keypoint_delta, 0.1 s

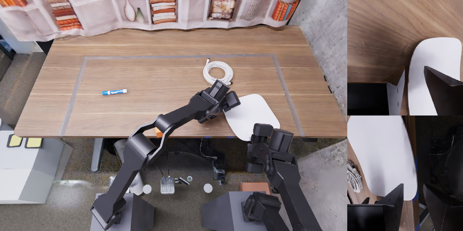R 309 729 277, -2 74 67, -10 66 -74, 25. L 213 731 430, 54 75 39, 76 -63 16, 25. Camera 775, 0 88 48, 100 0 0

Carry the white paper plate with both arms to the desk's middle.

R500506504500503497501497504 L503505503497503498504497499
